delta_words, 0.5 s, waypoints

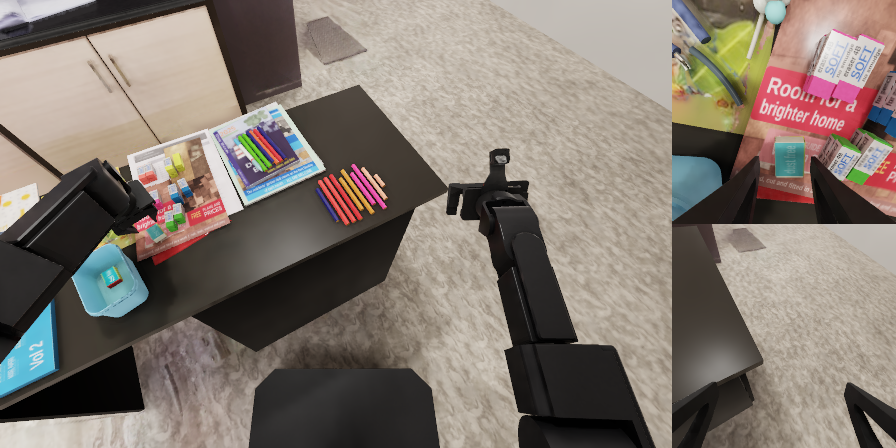R 302 518 387, 10 54 84, 99 -12 -4, 99. L -422 567 328, -9 99 10, 72 0 69, 39. Base. Camera 615, 0 87 50, 100 0 0

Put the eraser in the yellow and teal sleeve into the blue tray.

L right 4 down 25 tipaway 0 open 1 B500500500
